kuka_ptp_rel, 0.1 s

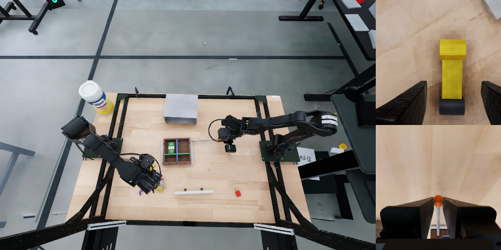R joints -16 82 31 -9 -9 -18, 58 -169 31, -3 50 -87, -100 -6 -1, 12. L joints -36 98 52 -47 -16 -98, -123 228 32, 22 -12 -97, -50 -87 0, 39. Camera -243 14 920, 40 1 -92, 2 -100 0

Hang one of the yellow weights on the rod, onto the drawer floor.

R: GRIP(0.0)
L: PTP_REL {A1 0.09, A2 0.49, A3 -0.46, A4 1.00, A5 -0.01, A6 0.11}
L: GRIP(37.6)
